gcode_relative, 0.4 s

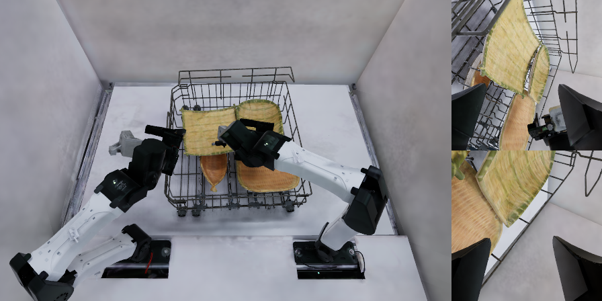R 308 -103 227, 78 -13 -61, 60 -11 79, 75. L 258 170 258, 90 -7 -43, 39 -31 87, 91. Camera -194 28 952, 53 -1 -85, 0 -100 1

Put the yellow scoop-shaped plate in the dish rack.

T1 G91 G1 X-3.1 Y5.2 Z32.3 A1.2 B-1.0 C0.4 S91.3
T2 G91 G1 X0.0 Y0.0 Z0.0 A0.0 B0.0 C0.0 S91.6
